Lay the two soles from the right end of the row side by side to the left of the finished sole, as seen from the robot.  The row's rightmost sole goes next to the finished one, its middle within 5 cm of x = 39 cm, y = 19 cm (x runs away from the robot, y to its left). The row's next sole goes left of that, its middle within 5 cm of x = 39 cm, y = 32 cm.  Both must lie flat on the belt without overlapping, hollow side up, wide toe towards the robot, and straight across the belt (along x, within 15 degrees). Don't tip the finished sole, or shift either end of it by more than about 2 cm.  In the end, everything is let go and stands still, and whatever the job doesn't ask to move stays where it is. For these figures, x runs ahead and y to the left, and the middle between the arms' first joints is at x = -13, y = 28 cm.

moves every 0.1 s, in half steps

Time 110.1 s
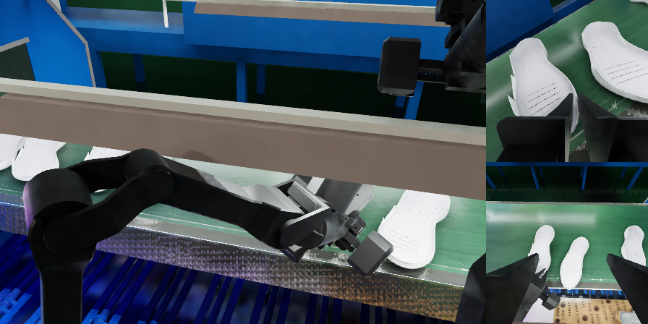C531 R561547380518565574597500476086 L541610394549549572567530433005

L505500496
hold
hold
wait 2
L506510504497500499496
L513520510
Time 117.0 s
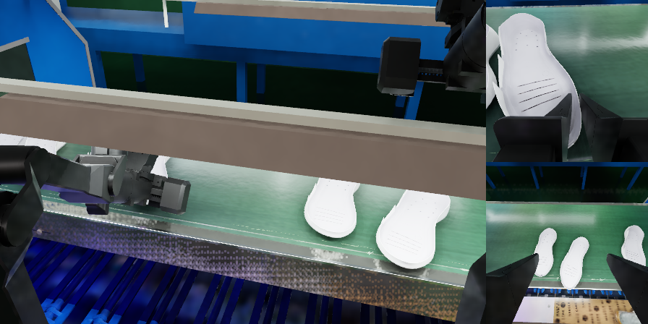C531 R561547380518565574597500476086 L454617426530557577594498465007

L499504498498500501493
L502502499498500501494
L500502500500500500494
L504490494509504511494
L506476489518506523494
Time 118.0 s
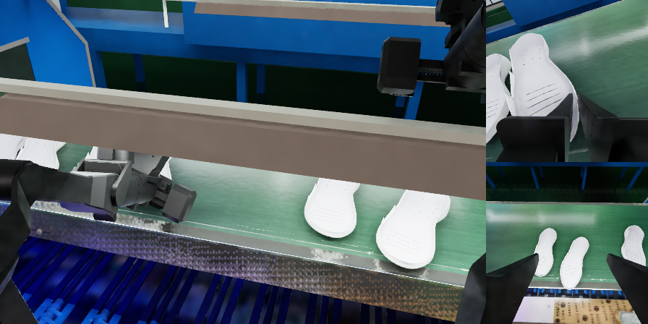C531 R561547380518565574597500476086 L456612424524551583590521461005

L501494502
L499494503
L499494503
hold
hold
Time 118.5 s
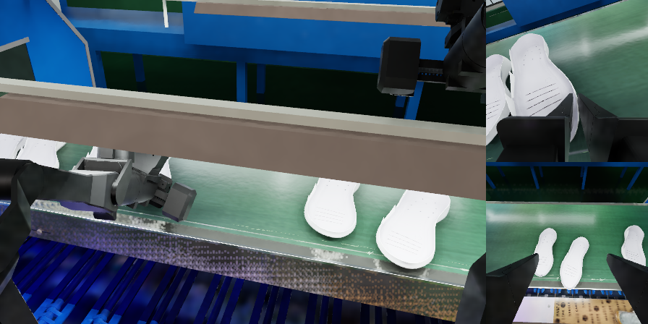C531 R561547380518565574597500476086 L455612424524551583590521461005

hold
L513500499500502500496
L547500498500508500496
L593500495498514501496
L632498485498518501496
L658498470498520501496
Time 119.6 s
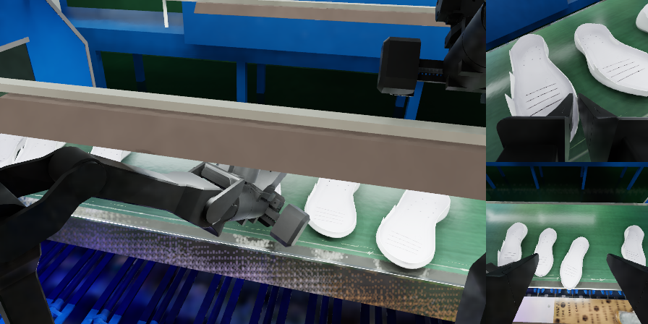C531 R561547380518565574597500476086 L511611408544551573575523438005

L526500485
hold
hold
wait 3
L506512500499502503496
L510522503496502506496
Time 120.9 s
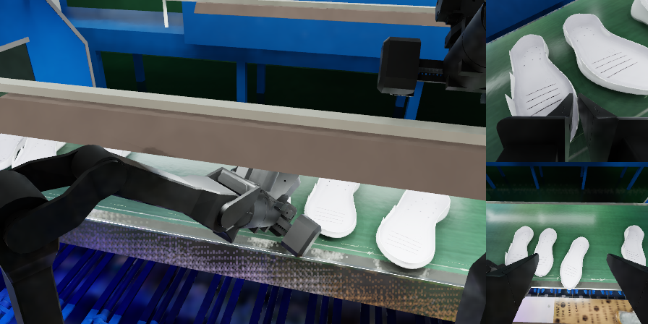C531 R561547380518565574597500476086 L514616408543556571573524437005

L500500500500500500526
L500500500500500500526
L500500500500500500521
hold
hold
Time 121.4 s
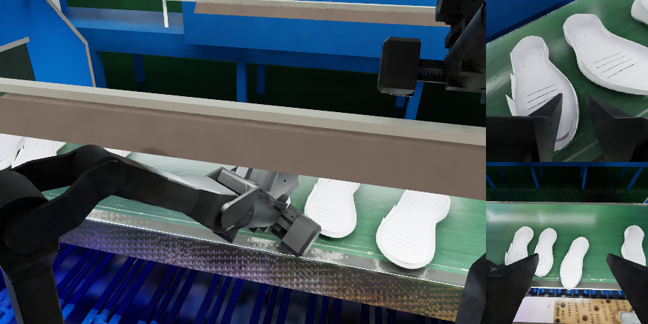C531 R561547380518565574597500476086 L514616408543555571574524437030

hold
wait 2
L496486495498500490500
L492470490497502482500
L490462487497504477500
L492462486498504479500
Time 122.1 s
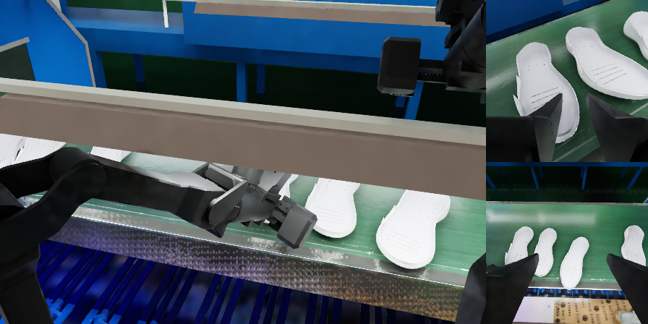C531 R561547380518565574597500476086 L513610406550551570575515436030

L487468484504502477540
L483470479509502475540
L481472475511502474540
L482472477511502474521
L482472477511502474506
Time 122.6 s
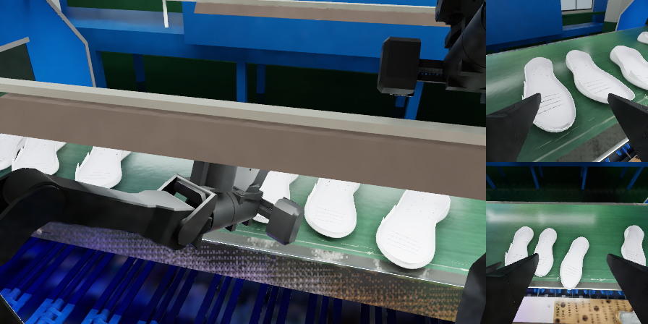C531 R561547380518565574597500476086 L509602401560533573576503435085

L479472476512502476500
L490482485507502486500
L496496495
hold
hold
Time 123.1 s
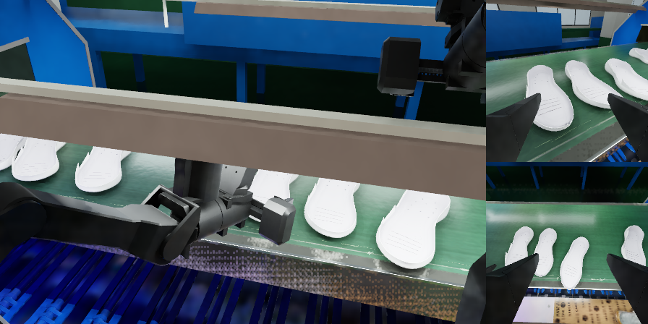C531 R561547380518565574597500476086 L507599399563524574576499435085

hold
hold
hold
hold
hold
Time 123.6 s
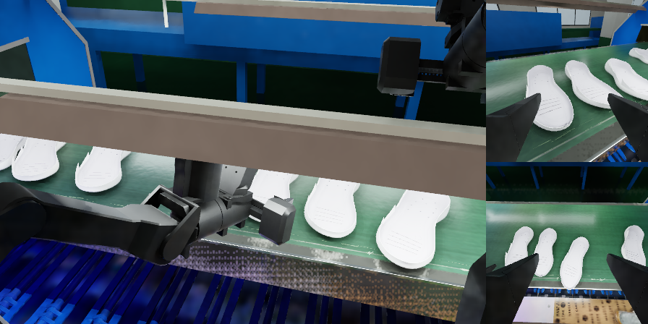C531 R561547380518565574597500476086 L507599399563524573576499435085

hold
hold
hold
hold
hold
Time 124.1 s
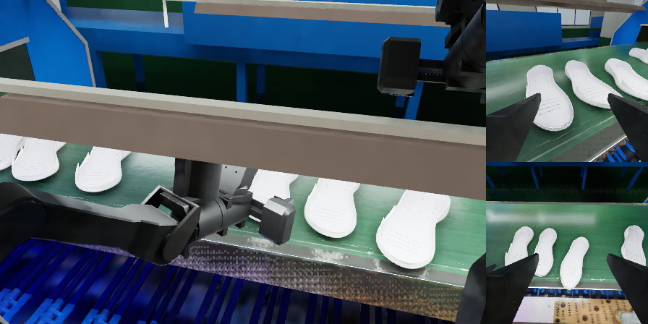C531 R561547380518565574597500476086 L507599399563524573576499435085

done
